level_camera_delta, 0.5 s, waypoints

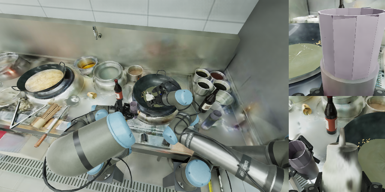R 61 655 499, -46 73 51, 74 0 67, 57. L -44 792 492, 92 34 21, 22 0 -98, 54. Camera 1011, 2 77 63, 100 -2 0

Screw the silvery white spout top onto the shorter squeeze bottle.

R465490515501499501459 L499501500500500500461
